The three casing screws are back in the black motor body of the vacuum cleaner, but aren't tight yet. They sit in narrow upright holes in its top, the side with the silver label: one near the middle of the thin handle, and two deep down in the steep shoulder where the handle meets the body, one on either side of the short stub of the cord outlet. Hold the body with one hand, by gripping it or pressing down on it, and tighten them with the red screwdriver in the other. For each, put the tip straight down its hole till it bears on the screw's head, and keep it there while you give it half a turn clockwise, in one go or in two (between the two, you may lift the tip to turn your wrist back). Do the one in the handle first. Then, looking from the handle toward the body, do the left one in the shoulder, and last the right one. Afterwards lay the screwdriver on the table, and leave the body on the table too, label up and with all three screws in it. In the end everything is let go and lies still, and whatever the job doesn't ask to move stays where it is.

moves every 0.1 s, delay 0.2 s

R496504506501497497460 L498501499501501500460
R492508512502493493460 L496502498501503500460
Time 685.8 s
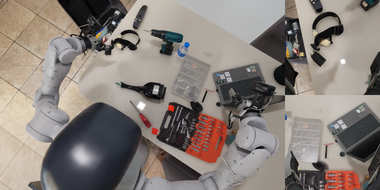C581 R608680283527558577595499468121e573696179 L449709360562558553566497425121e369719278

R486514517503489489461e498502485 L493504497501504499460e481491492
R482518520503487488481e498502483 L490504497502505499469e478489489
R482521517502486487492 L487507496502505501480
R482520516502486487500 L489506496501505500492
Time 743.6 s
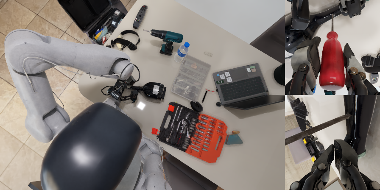C581 R465763315524554581483584449000e506735210 L476728306503600499424503565033e414613298

R500507497 L501500502501519501490
R500507497 L501500502501519501490
R500507496 L500499501501519501490
R500507496 L500499501501518501490
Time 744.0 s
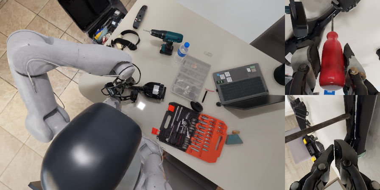C581 R465763315524554581483584449000e506735210 L477728306502600499445502583033e417613297

R500507497 L501499501502518501490
R500507497 L501499501502519501490
R500507496 L501499501501516501490
R500507496 L501498501501512501490
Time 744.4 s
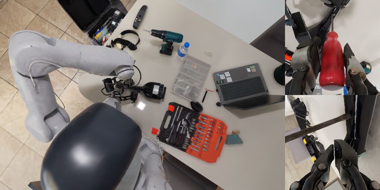C581 R465763315524554581483584449000e506735210 L477728306500600500470500595033e418612297

R500507497 L501498501501507500490
R500507497
R500507496
R500507496
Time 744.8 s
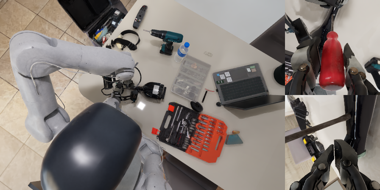C581 R465763315524554581483584449000e506735210 L477728305499600501484499599033e419612296

R500507497
R500507497
R500507496
R500507496
R500507497 L500499500
R500507497 L500499499
R500507496 L500493500
R500507496 L500487500
R500507497 L501490499500477500490
R500507497 L502496498500454499490
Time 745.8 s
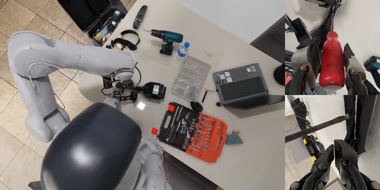C581 R465763315524554581483584449000e506735210 L477726306499600502484498599033e418611295

R500507496 L501499497499448499490
R500507496 L501500497499448499490
R500507497 L501501497499448499490
R500507497 L501501497499448499490
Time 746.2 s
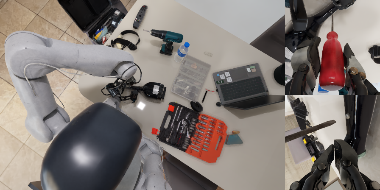C581 R465763315524554581483584449000e506735210 L477724307499600502428498570033e417611295

R500507496 L501501497499448499490e512491486
R500507496 L501500497499446500490e526480468
R500507497 L499499503501441501490e534476457
R500507497 L499499505502435501490e536479453
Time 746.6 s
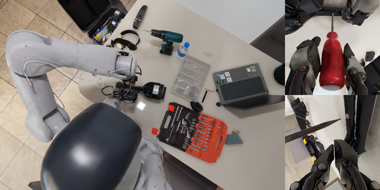C581 R465763315524554581483584449000e506735210 L478724305500600499400500506033e418611295

R500507496 L498499505502431501490e538483451
R500507496 L497499506502427501490e537488451
R500507497 L497499506502423502490e534492455
R500507497 L497499506502421502490e528496463
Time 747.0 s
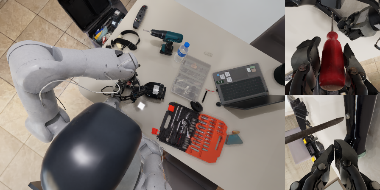C581 R465763315524554581483584449000e506735210 L478724305500600498417499444033e427605283

R500507497 L497499504502419502490e520498474
R500507496 L496499502501418502490e511499484
R500507496 L495499499499418501490e504499494
R500507497 L494500496498421501490
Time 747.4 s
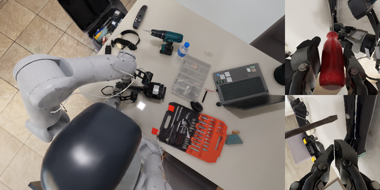C581 R465763315524554581483584449000e506735210 L478724307501600501479501402033e435604274

R500507497 L495500494497427501490
R500507496 L496501494498435501490e494500507
R500507496 L498501497499444500490e491500510
R500507497 L502501496499448498490
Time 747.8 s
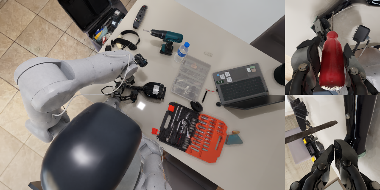C581 R465763315524554581483584449000e506735210 L476724307500600501573501431033e435603272

R500507497 L498503497500465496490
R500507497 L495504498501483495490
R500507496 L493503499501489495490
R500507496 L496504499500489497490e493499504
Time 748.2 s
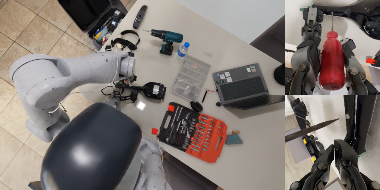C581 R465763315524554581483584449000e506735210 L476724306503600502599497486033e433603274

R500507497 L498506499500489499490e498501505
R500507497 L499506498499495500490
R500507496 L499505497499501501490
R500507496 L500503498
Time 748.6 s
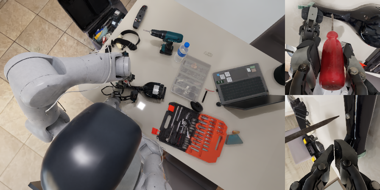C581 R465763315524554581483584449000e506735210 L475726306507600504600493500033e430602274

R500507497 L501501498
R500507497 L500501498
R500507497 L500501498
R500507496 L500501498
R500507496 L500501498
R500507497
R500507497
R500507497
R500507496 L500501499500502500490
R500507496 L501501499499504500490
R500507497 L500501499499506500490
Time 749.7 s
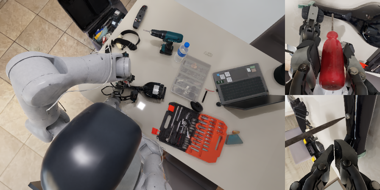C581 R465763315524554581483584449000e506735210 L475727306506600503600494499033e431603275

R500507497 L501501501500507499490
R500507496 L501501502500508500490
R500507497 L500501501500508500490
R500507497 L500501501500509500490
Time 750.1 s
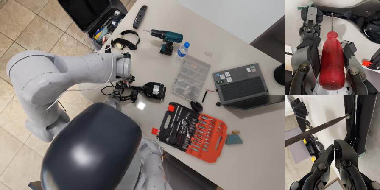C581 R465763315524554581483584449000e506735210 L475727305506600502599494490033e431603276

R500507496 L499501501500509500490
R500507496 L499501501500513500490
R500507497 L500501502500517501490
R500507497 L500501502500518501490
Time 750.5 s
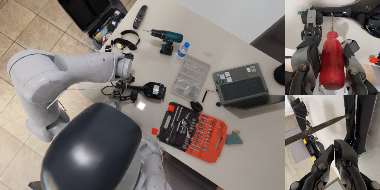C581 R465763315524554581483584449000e506735210 L475727306507600501597494475032e431603277

R500507497 L500500502500518501490e497503508
R500507496 L500500502500518501490e496503508
R500507496 L501501502500519501490
R500507497 L501501501500519501490
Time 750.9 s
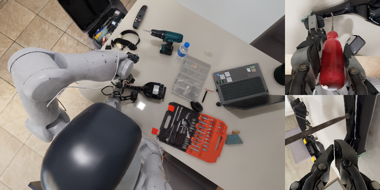C581 R465763315524554581483584449000e506735210 L475727306506600499587495451032e430604279

R500507497 L501501501500518501490
R500507497 L501501501501518501490
R500507496 L501501500501519501490
R500507496 L501500500501519501490
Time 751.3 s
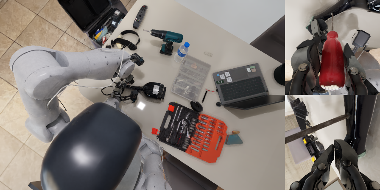C581 R465763315524554581483584449000e506735210 L476727307504600498571496429032e431605280

R500507497 L501500500501518501490e498502506
R500507497 L500501500501518502490e498503506
R500507497 L501501499500519501490
R500507496 L501501499500519501490
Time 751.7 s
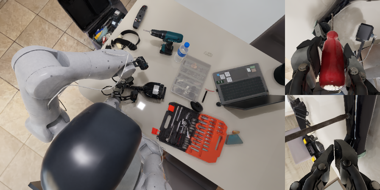C581 R465763315524554581483584449000e506735210 L477727307502600499549498413032e431605280

R500507496 L501501499501518501490
R500507497 L500500499501519501490
R500507497 L500500499501519501490
R500507497 L500500499501518501490
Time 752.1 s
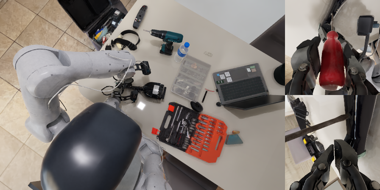C581 R465763315524554581483584449000e506735210 L477727306501600499523499403032e431606281

R500507497 L501501499502519501490e497501504
R500507496 L500501499502519500490e495501505
R500507496 L500501497500518500490
R500507497 L499501498500518500490
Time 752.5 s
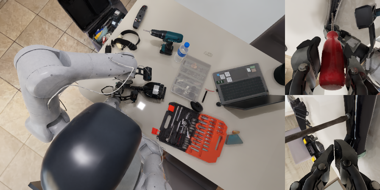C581 R465763315524554581483584449000e506735210 L477727306499600501495501400032e431606281

R500507497 L499501498501519500490
R500507496 L499501498501519500490
R500507497 L499500498501519500490
R500507497 L498500498501518500490
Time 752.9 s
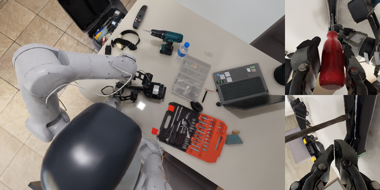C581 R465763315524554581483584449000e506735210 L478728305499600502469502405032e430606282

R500507496 L498500498501518500490
R500507496 L498500499501519500490e489502511
R500507497 L498500499500519500490e487503513
R500507497 L499501498500515500490
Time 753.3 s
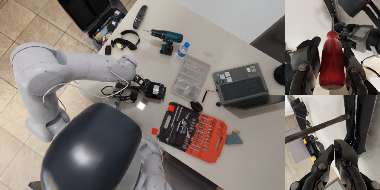C581 R465763315524554581483584449000e506735210 L477727305500600504444504417032e428606283

R500507497 L499501498500512500490
R500507497 L499501498499506500490
R500507496
R500507496
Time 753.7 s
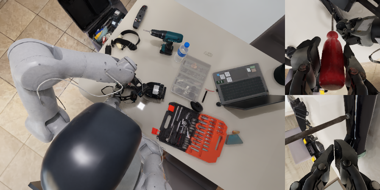C581 R465763315524554581483584449000e506735210 L477727305501600505429504430032e425606286

R500507497
R500507497
R500507497
R500507497
R500507496
R500507496 L500500500500504500490
R500507497 L500500500500508500490
R500507497 L499500500501512499490
R500507497 L498500500501515499490
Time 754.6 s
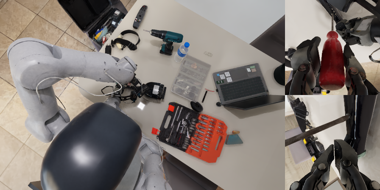C581 R465763315524554581483584449000e506735210 L477728305501600504426504433032e424607287

R500507497 L498500500500516500490
R500507496 L499500501500516500490
R500507496 L499500501501515500490
R500507497 L499500501501515500490
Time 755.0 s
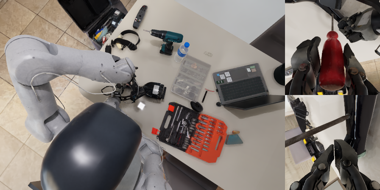C581 R465763315524554581483584449000e506735210 L476727305502600504413504451032e421608290

R500507497 L499500501500517500490
R500507497 L499500501500517499490
R500507497 L499500501500517499490
R500507496 L499500501500517500490
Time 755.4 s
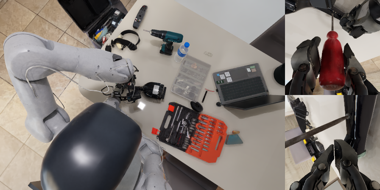C581 R465763315524554581483584449000e506735210 L476727305503600504404504473032e417610294

R500507496 L499500502500517500490
R500507497 L500500502500517500490e499500500
R500507497 L500500502500517500490e503497496
R500507497 L499500504501517501490
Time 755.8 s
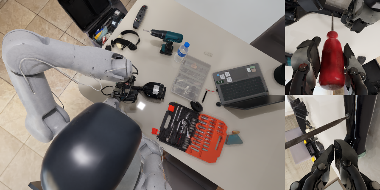C581 R465763315524554581483584449000e506735210 L476727305505600503400505499032e413613298

R500507497 L499500504501514500490
R500507496 L500500503501511500490
R500507496 L501500502500506500490e506495494
R500507497 L501500502e506495493
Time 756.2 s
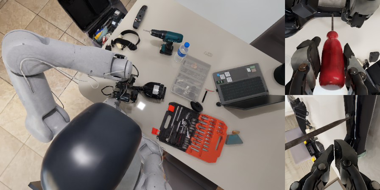C581 R465763315524554581483584449000e506735210 L475727305504600502402504521032e414612297

R500507497 L499500503
R500507497 L499500503
R500507497 L500500503
R500507496 L500500503
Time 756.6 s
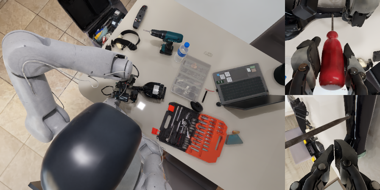C581 R465763315524554581483584449000e506735210 L476728305505600501403504524032e414611296

R500507496 L500500502
R500507497
R500507497 L500494502
R500507497 L500488502
R500508497 L505477498503500497490
R500509496 L511470496505500495490e492480475
R500509496 L518471495506501494490e499480473
R500510497 L521476497506501494490
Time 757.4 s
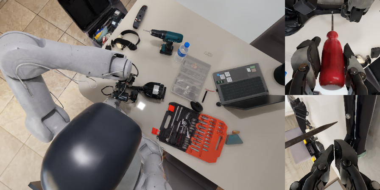C581 R465763315524554581483584449000e506735210 L476722305506600503403505524032e413609293

R500510497 L526484497505501493490
R500509496 L528491498505501493490
R500509496 L519495498503500496490e511496491
R500510496 L508498498497479496490e509495490
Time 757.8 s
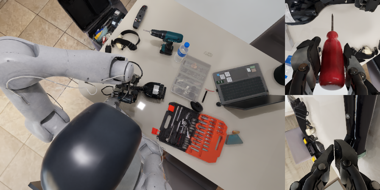C581 R465763315524553581483585449000e506735210 L484714304514598511404511525032e414604286

R500510496 L503498500493458494490
R500509496 L501498502492451494490
R500509496 L501498502492450494490
R500510496 L501498503493449494490
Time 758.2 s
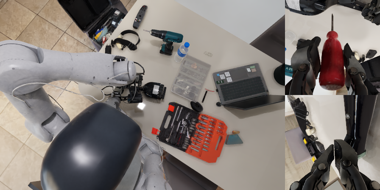C581 R465763315524553581483585449000e506735210 L487714303516598511403518486032e418602281

R500510496 L501498503493449494490
R500509496 L500498503492449494490e506497489
R500509496 L499498503492450495490e501499497
R500510496 L500499500491451494490
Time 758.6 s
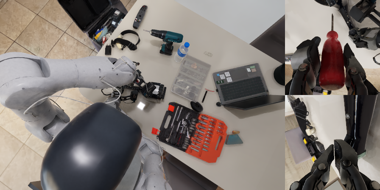C581 R465763315524553581483585449000e506735210 L487714304517598511440519422032e423599273

R500510496 L501499500492451494490
R500509496 L500499500492452495490
R500509496 L500499499492452495490e492502511
R500510496 L501499499491452494490e489503516
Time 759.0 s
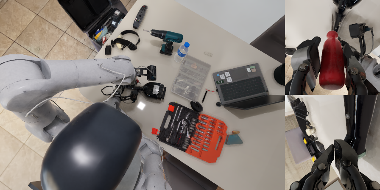C581 R465763315524553581483585449000e506735210 L487714304517598511511509401032e423599272

R500510496 L502500495490452493490
R500509496 L502500498491452493490
R500509496 L502499497491452493490
R500510496 L502499498491452493490e492503511
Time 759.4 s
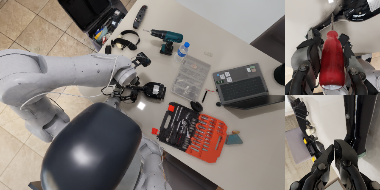C581 R465763315524553581483585449000e506735210 L486714304517598512575495434032e421600276

R500510496 L502500498491452494490e495502507
R500509496 L508499499493469498490
R500509496 L514498502496487501490
R500510496 L517497503498494501490
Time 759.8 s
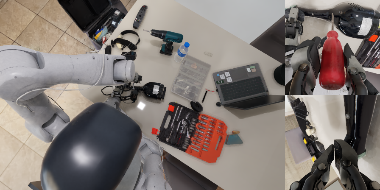C581 R465763315524553581483585449000e506735210 L487714304517598511599483497032e419600278

R500510496 L510499501499496501490
R500509496 L508499500499497501490
R500509496 L508499501498497501490
R500510496 L510498501498497501490
